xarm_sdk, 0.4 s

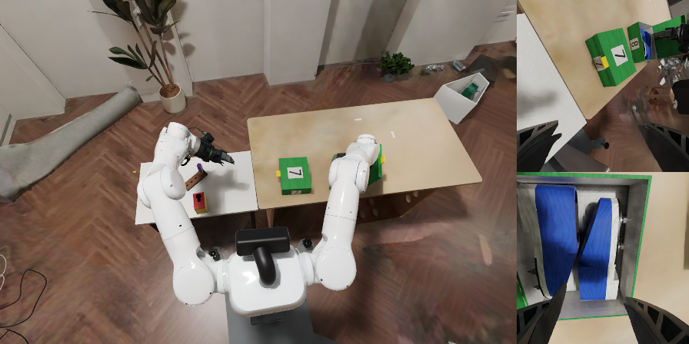R 533 -463 106, 27 -2 -96, 29 96 6, 56. L 506 119 258, -9 -71 -70, -40 -62 68, 79. Camera -127 11 1316, 48 -2 -88, -8 -100 -2
right.set_servo_cartesian([532.8, -463.5, 105.7, 176.4, 15.5, 162.3])
right.set_gripper_position(599)
left.set_servo_cartesian([506.5, 119.5, 258.2, 136.0, -13.0, -20.6])
left.set_gripper_position(844)

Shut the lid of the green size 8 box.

right.set_servo_cartesian([532.8, -462.3, 130.1, 176.3, 15.7, 162.4])
right.set_gripper_position(590)
left.set_servo_cartesian([506.5, 119.5, 258.2, 136.1, -13.0, -20.6])
left.set_gripper_position(847)
